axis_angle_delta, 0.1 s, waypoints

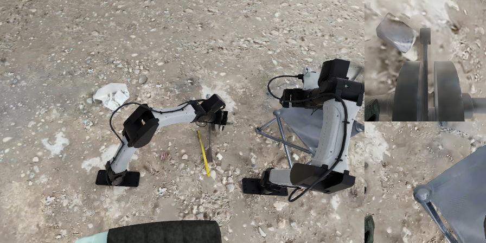R 273 -386 310, 47 1 -88, 0 -100 -1, 98. L 315 -119 76, 36 -46 -81, -28 -88 38, 98. Camera -180 25 936, 48 3 -88, 6 -100 0

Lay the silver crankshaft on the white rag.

right position: 0.0 0.0 0.0
left rotation: 0.31 0.02 -0.95 0.7; gripper: 3.5
